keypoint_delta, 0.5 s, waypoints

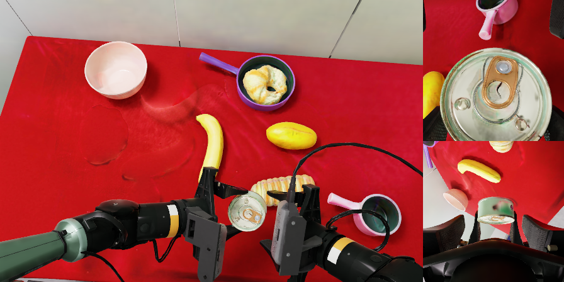R 104 645 100, -55 69 47, -11 50 -86, 83. L 48 681 123, 82 54 19, -12 49 -86, 66. Camera 863, 0 93 36, 100 0 0

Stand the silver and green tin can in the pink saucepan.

R497508503503504503501504493 L500500499501497505500502495
